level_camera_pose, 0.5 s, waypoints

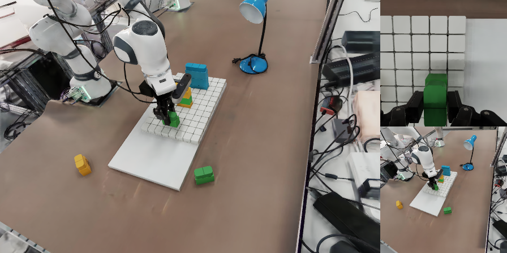R -157 632 601, 0 100 0, -36 0 -93, 30. Camera 722, -9 75 65, 99 12 0
R461658400500600500464500407030

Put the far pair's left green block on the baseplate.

R461658400500600500462500407000
